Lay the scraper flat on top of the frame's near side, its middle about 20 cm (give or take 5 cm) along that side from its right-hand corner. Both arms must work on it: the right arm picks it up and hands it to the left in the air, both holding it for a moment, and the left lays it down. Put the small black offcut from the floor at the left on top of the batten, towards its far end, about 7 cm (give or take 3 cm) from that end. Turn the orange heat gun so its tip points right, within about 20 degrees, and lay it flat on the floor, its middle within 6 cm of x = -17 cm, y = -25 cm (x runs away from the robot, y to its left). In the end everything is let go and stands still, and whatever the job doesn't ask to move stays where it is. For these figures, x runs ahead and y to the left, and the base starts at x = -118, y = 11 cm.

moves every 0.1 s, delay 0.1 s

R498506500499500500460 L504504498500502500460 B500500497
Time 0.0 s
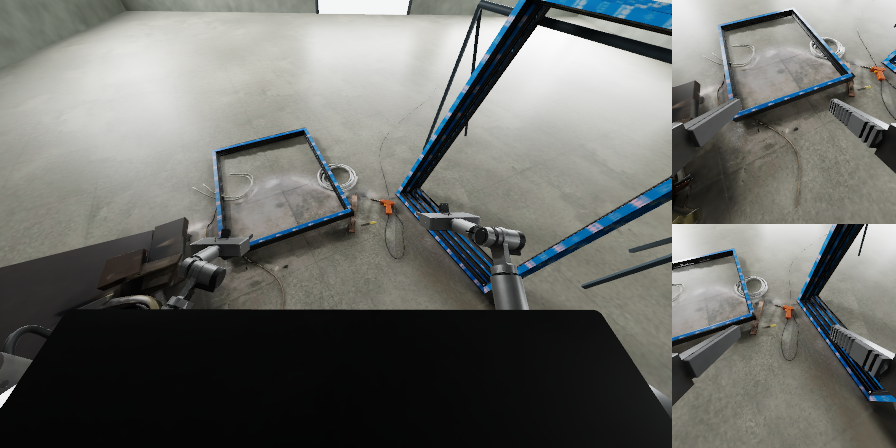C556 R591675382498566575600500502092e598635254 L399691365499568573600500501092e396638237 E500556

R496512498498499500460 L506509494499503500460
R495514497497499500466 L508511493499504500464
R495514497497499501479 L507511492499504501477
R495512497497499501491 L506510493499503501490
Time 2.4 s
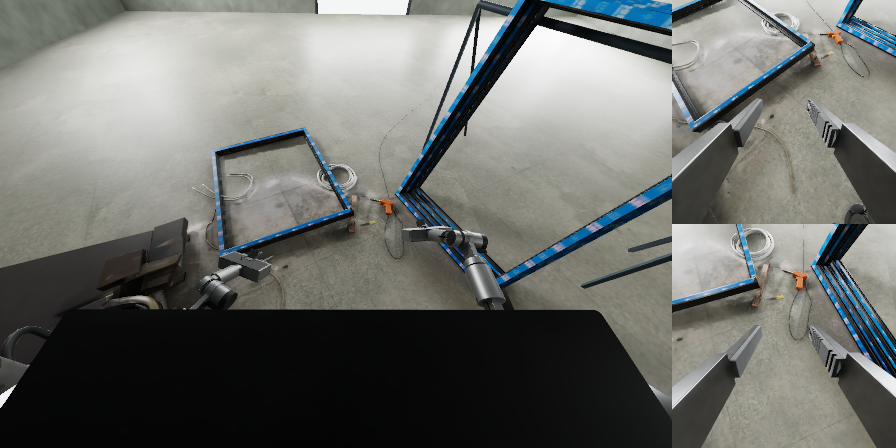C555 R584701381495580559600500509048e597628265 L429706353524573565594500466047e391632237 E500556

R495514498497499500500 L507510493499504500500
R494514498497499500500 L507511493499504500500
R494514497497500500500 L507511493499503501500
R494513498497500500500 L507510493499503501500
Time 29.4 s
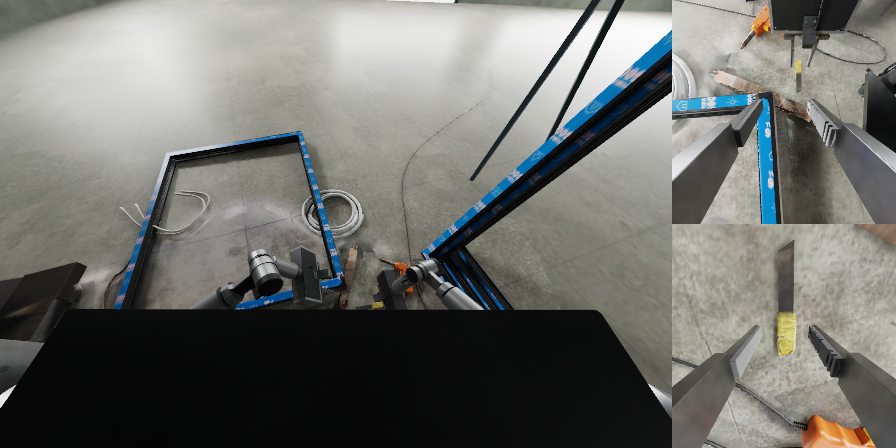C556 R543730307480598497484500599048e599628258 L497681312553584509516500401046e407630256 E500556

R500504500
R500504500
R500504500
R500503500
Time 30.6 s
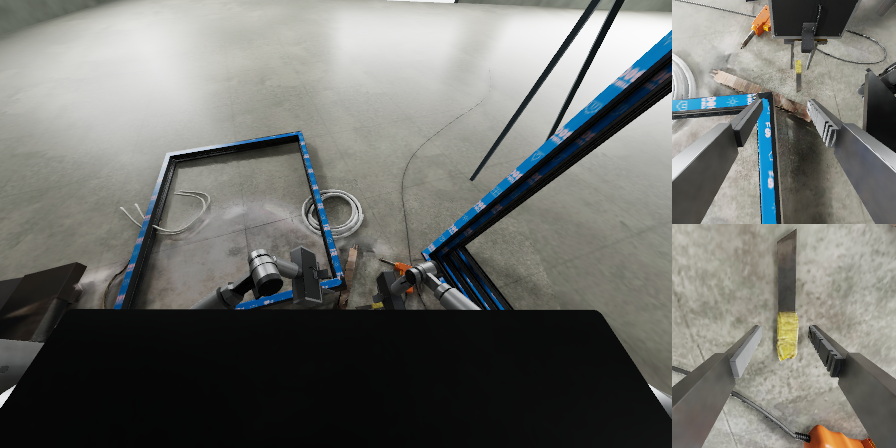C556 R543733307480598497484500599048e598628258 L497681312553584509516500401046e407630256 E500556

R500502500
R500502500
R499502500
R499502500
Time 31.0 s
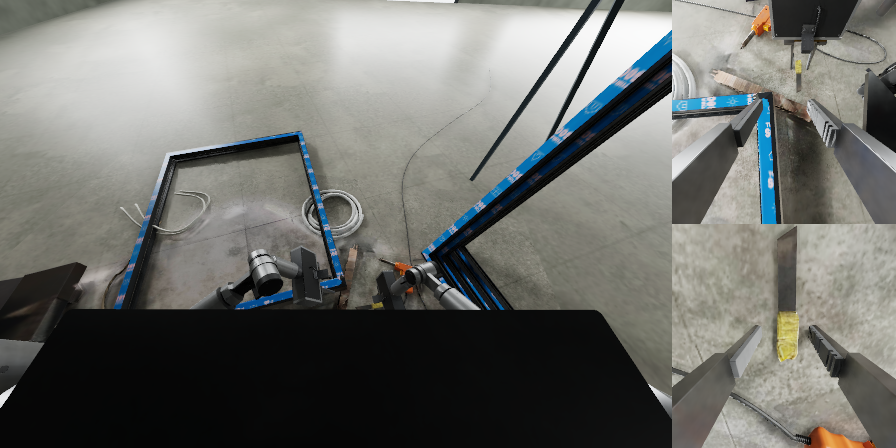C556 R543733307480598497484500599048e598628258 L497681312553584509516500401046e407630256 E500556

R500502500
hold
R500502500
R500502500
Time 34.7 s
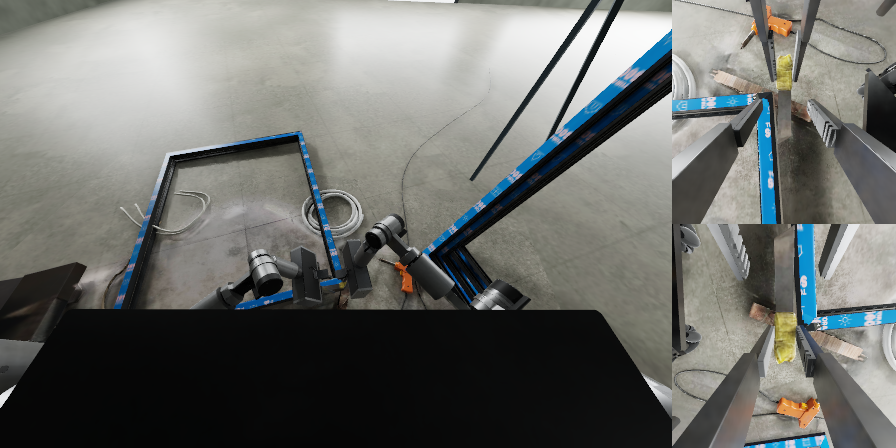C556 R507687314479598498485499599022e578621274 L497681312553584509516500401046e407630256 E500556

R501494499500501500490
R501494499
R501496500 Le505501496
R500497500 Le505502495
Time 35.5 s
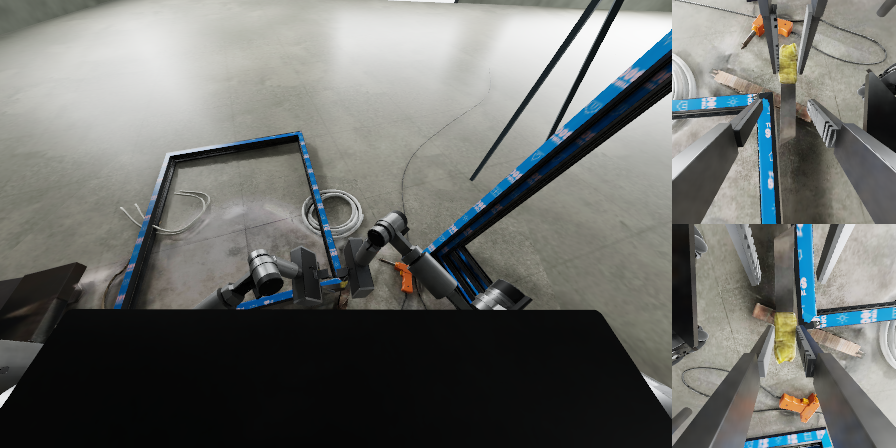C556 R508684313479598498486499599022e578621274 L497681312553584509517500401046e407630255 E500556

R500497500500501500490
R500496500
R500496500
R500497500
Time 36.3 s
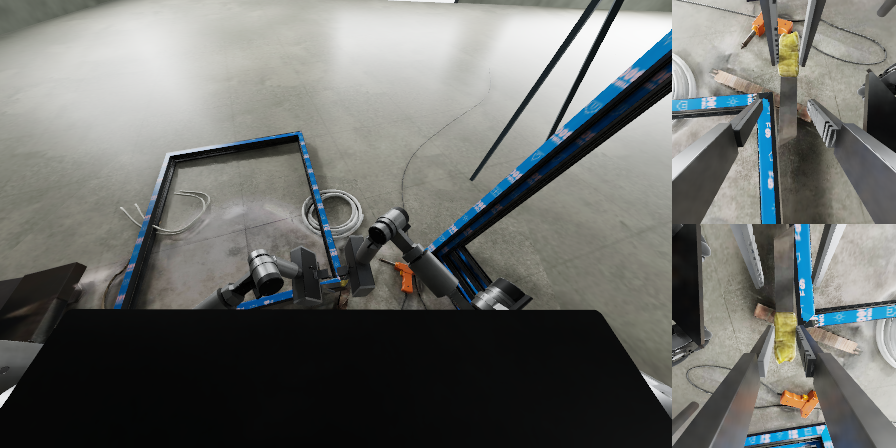C556 R508680313479598498487499599022e578620275 L497681312553584509517500401046e408630255 E500556

hold
L500501500500500500460
L500500500500500500460
L500500500500500500464
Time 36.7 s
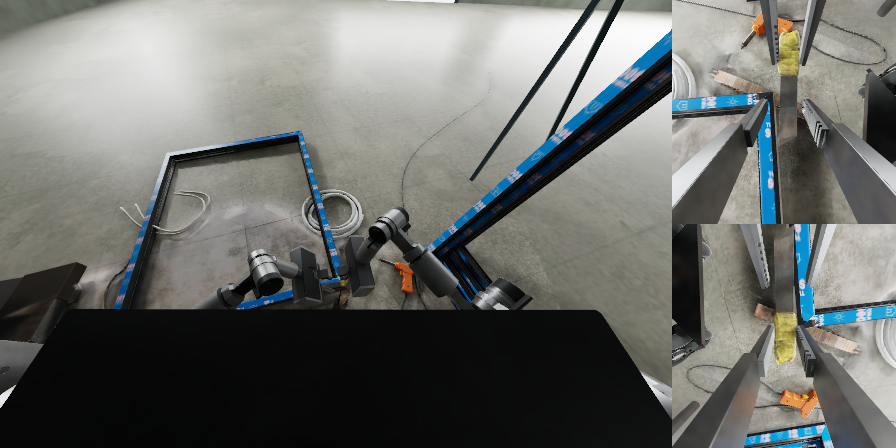C556 R508680313479598498487499599022e578620275 L497681312553584509517500401030e408630255 E500556

L500501500500500500477
L500501500500500500483
L500500500500500500484
L500501500500500500484
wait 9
R500501500500500500540
R500501500500500500540
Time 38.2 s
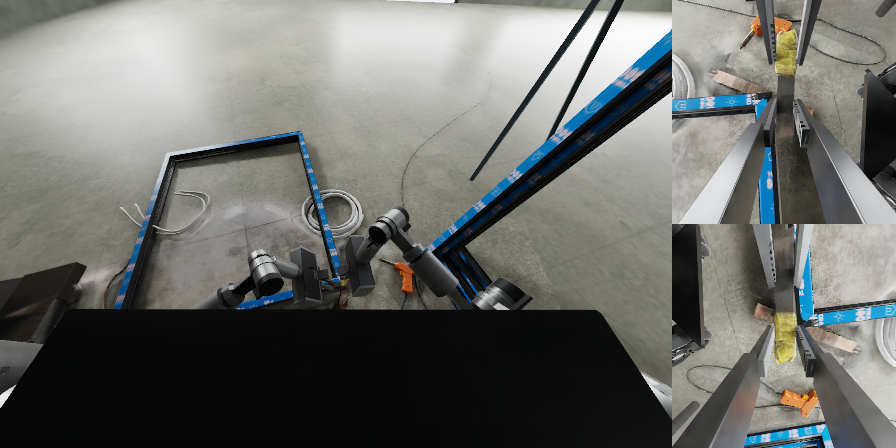C556 R508680313479598498487499599024e578620275 L497681312553584509517500401017e408630255 E500556

R500501500500501500540
R501501500500501500529
R500500500500500500516
hold
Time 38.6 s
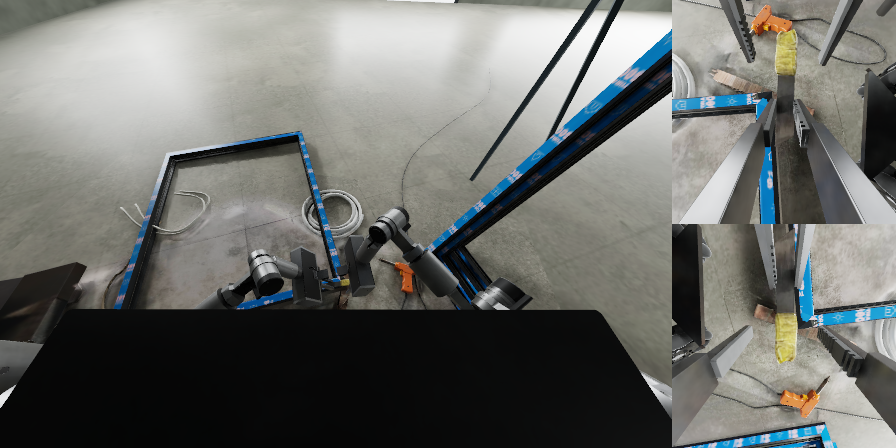C556 R508680313479598498487499599066e578620275 L497682312553584509517500401017e408630255 E500556

hold
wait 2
R505488502
R509476503
R517476506
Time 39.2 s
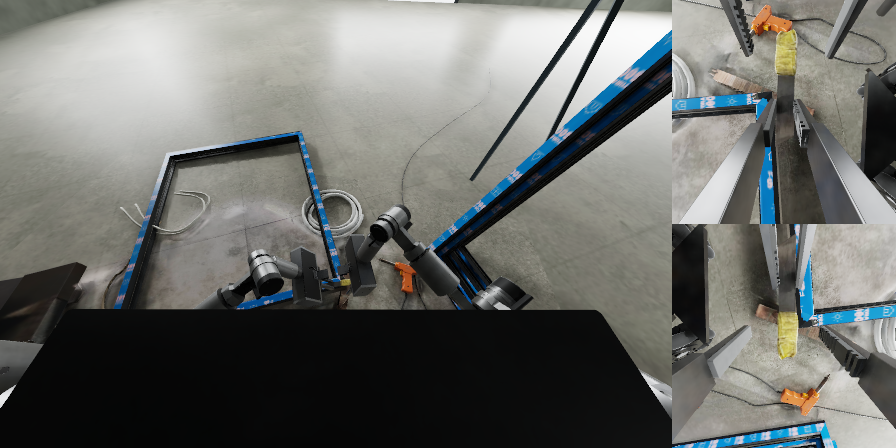C556 R509676313479598498486500599069e579620276 L497682312553584509517500401017e408630255 E500556

R523481508
R515491506
R504498502
hold
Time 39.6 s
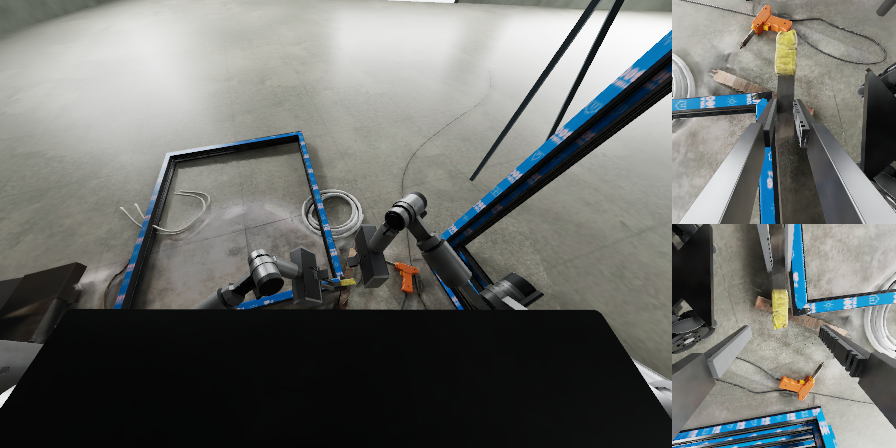C556 R516670316479598498487499599069e583619279 L497682312553584509517500401017e407630255 E500556

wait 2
L490510499499500499490e491501496
L465534497498498499490e471503485
L434556495498495499490e451502473
L412563495499493500490e441497467
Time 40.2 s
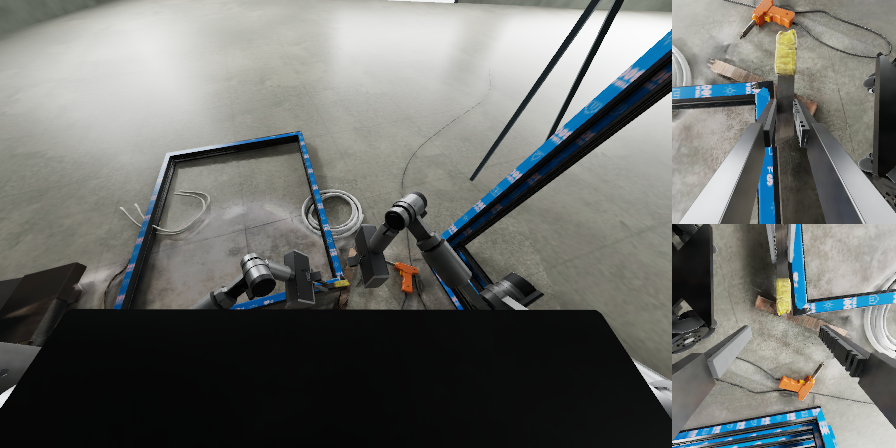C556 R516670316479598498487499599069e583619279 L487690312554583509519499402017e400630251 E500556

L410553498501493502490e446492471
L436533500501495502490e464493481
L473513499e486497492
L496502499
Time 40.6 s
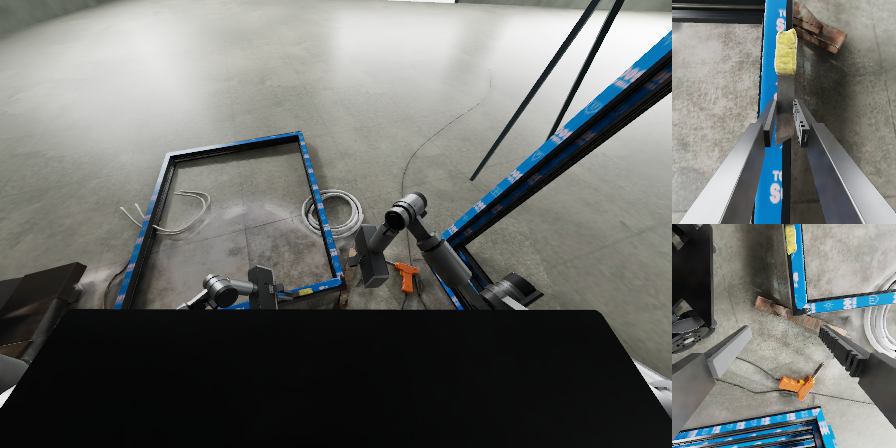C556 R516670316479598498487499599069e583619279 L456710311551585513527499404017e382628241 E500556

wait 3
L500502501
L500504501
L500504501501499500490
L500503500
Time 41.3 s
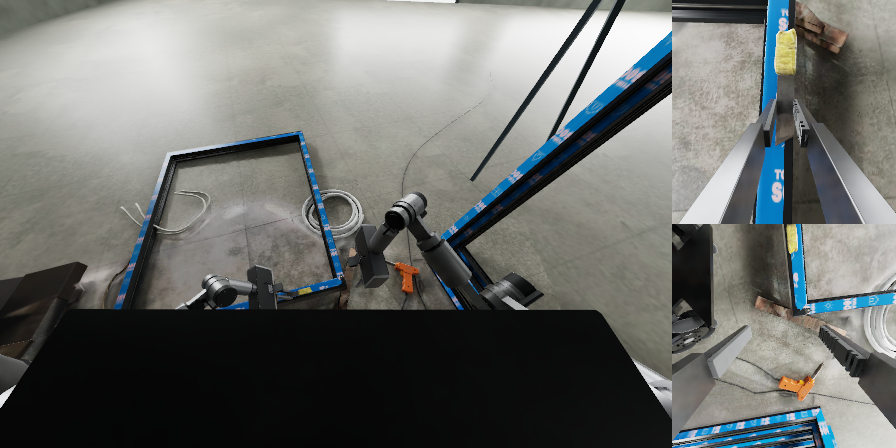C556 R516670316479598498487499599069e583619279 L456710312552584514527500404017e381628241 E500556

L500504500
L501504500
L501504500
L500503500
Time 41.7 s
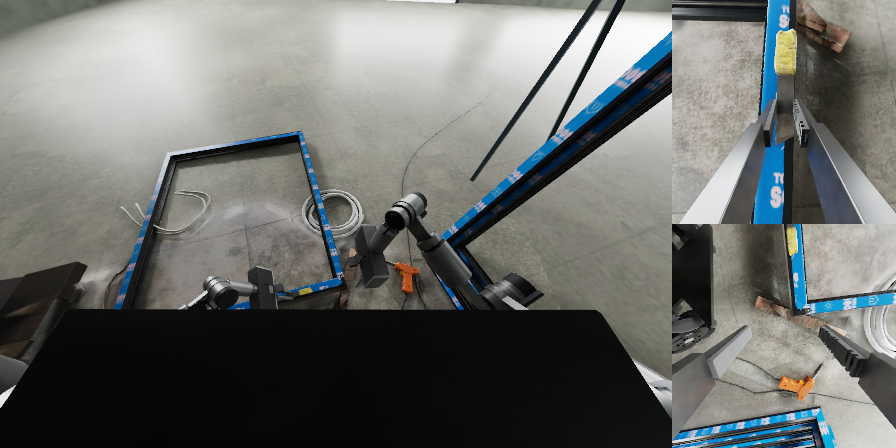C556 R516670316479598498487499599069e583619279 L456711312552584515528500404017e382628240 E500556

L500504500
L500504500
L500504500
L500503500
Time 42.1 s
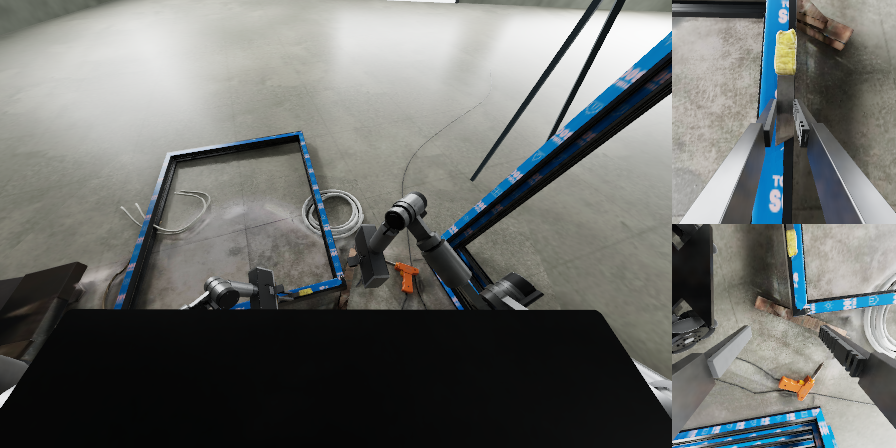C556 R516670316479598498487499599069e583619279 L456713311551584515528500404017e382628240 E500556

L500503500
L500503500
L500503501
L500502501
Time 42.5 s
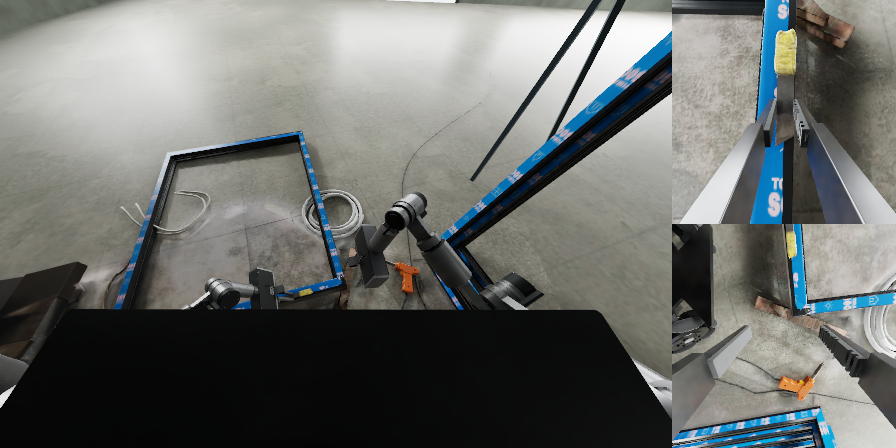C556 R516670316479598498487499599069e583619279 L456714311551584515528500404017e383629241 E500556

L500502500
L500502500
L500502500
L500502500
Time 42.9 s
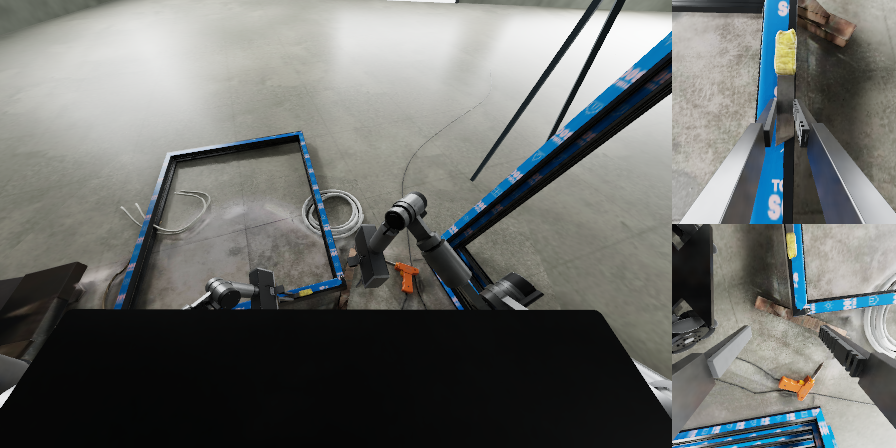C556 R516670316479598498487499599069e583619279 L456715311551584515528500404017e383629241 E500556

hold
L501502500
L501502500
L500500500
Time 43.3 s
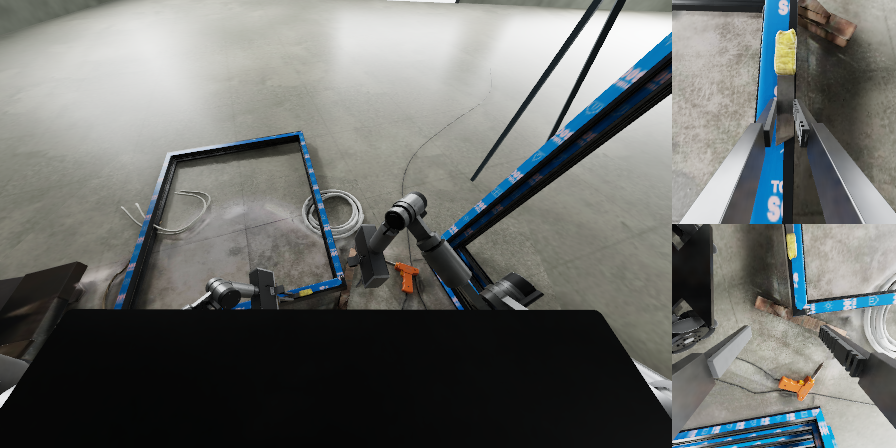C556 R516670316479598498487499599069e583619279 L456715311552584515528500404017e383629241 E500556

L500500500
hold
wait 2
L500500500500500500524
L500501500500500500524
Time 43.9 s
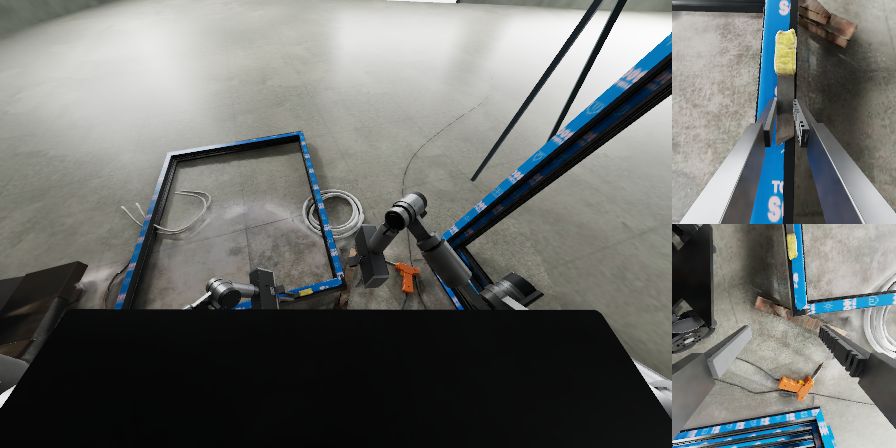C556 R516670316479598498487499599069e583619279 L456715312552584515528500404019e383629241 E500556

L500501500500500500518
L500500500500500500505
hold
hold
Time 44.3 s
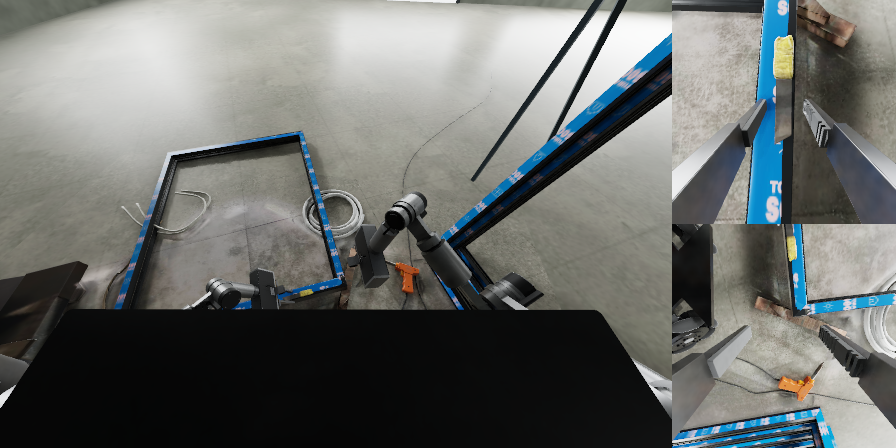C556 R516670316479598498487499599069e583619279 L457715311552584515528500404039e382628241 E500556

hold
L497487500500500500509
L493474500499501501509
L475469499499502503500
L459469499499503504500
L452471499499503505500
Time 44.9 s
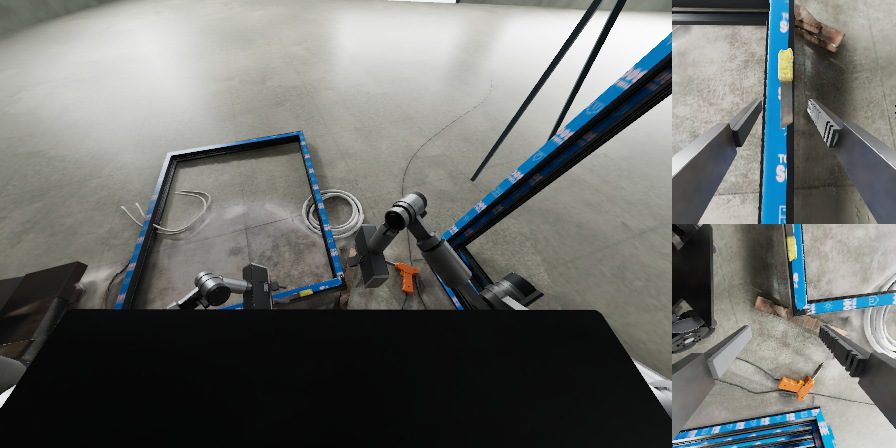C556 R516670316479598498487499599069e583619279 L450704311550585513525500403048e376626241 E500556

L451472499498503505500
L451472499498503505500
L451471499499503505500
L460476499499503505500
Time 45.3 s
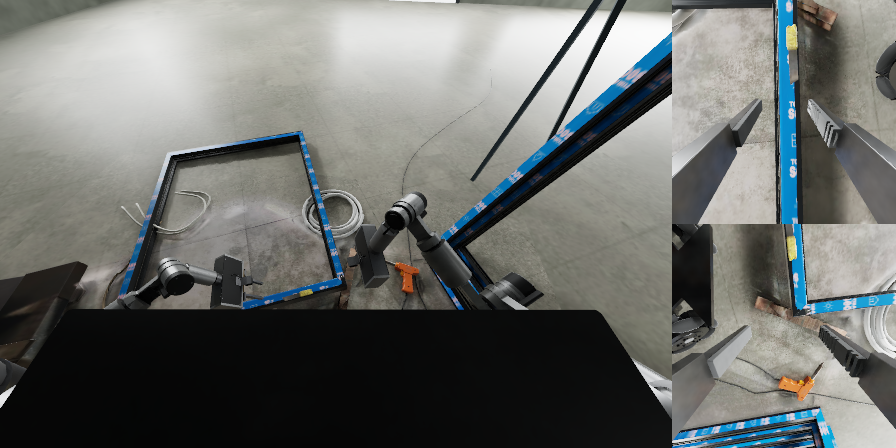C556 R516670316479598498487499599069e583619279 L430692311545589509522499402048e362619243 E500556

L468481499499502504500
L483491500
L494498500
hold
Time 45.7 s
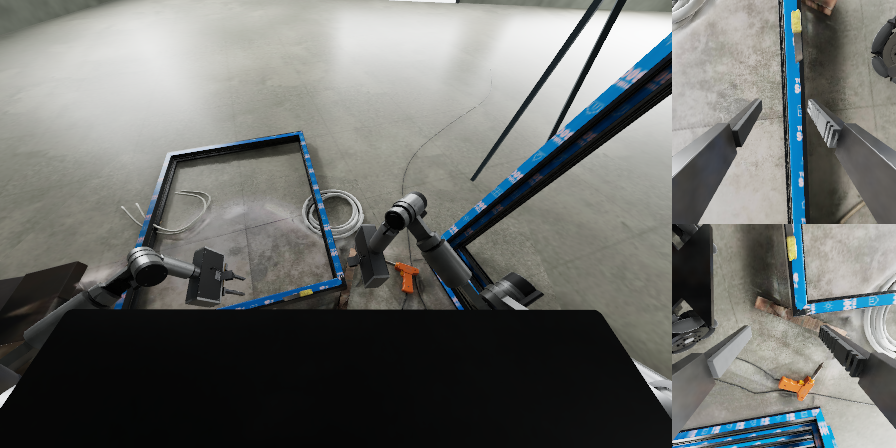C556 R516670316479598498487499599069e583619279 L419685312541591508520500402048e353612244 E500556

hold
hold
L500504497e502502496
L498514491501499501500e506506485
L494526481501497502500e511511470
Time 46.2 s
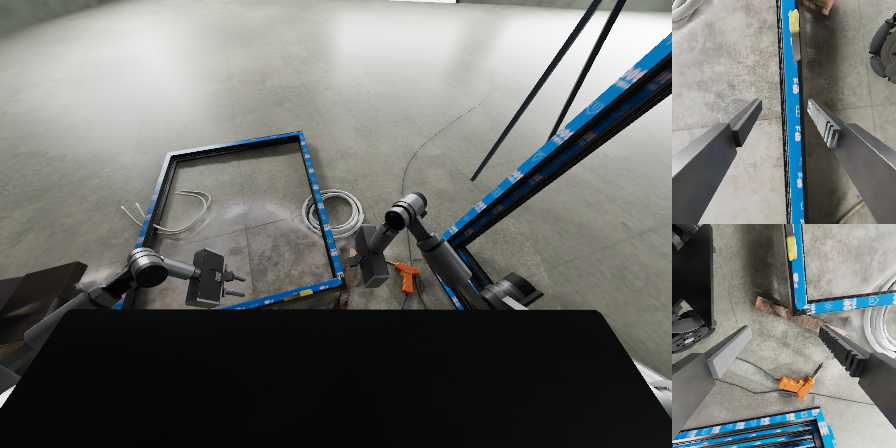C556 R516670316479598498487499599069e583619279 L419686310541591508519500402048e354613241 E500556

L489536468500496504500e516512457
L484542455499495506500e521511446
L477545443498494508500e524506437
L471544431497494510500e527498431
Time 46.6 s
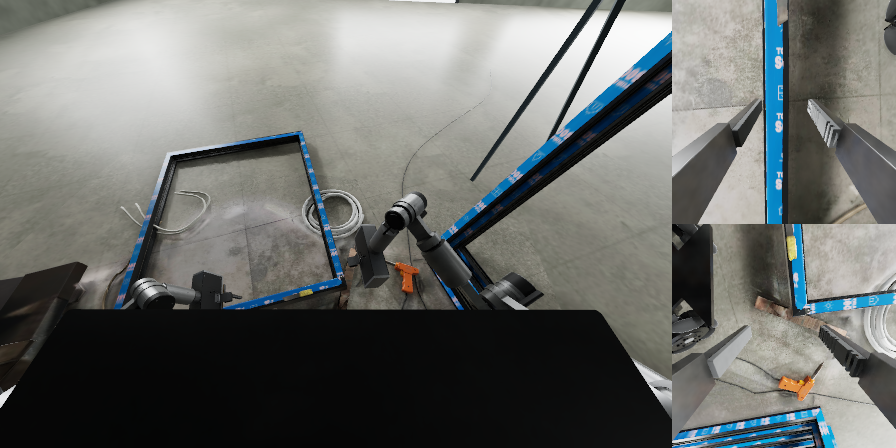C556 R516670316479598498487499599069e583619279 L413701296533594511525502403048e361616223 E500556

L466540421496495512500e528490430
L464532416495497513500e527483434
L464523417494498513500e525478442
L467514425494499511500e522477452
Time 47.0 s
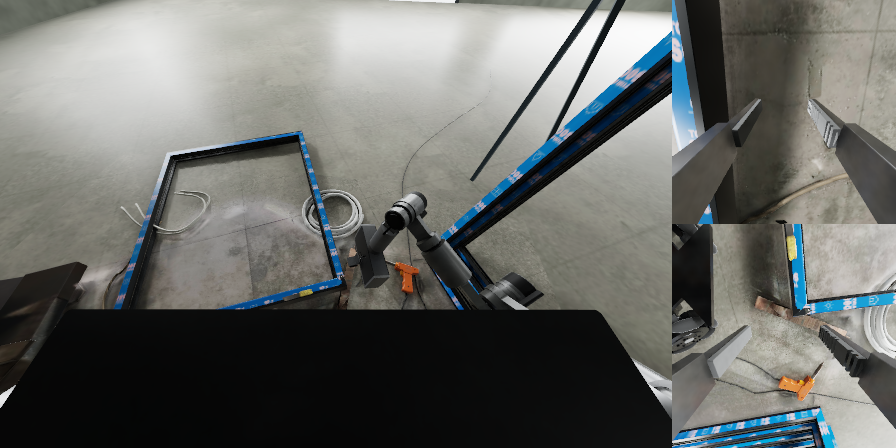C556 R516670316479598498487499599069e583619279 L398716265515599508531502405048e372613197 E500556

L474507441495500509500e517480465
L485503463496500505500e511487479
L494502485e504495492
L499501497
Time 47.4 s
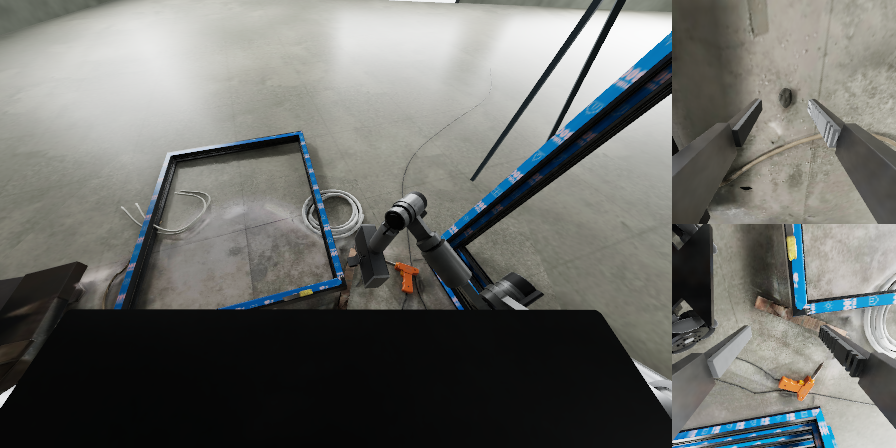C556 R516670316479598498487499599069e583619279 L388720244504600500531499405048e378606183 E500556

hold
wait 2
R501502501500502500500e500500500
R503505504499506500500e501501499
R507509508498512500500e503503497
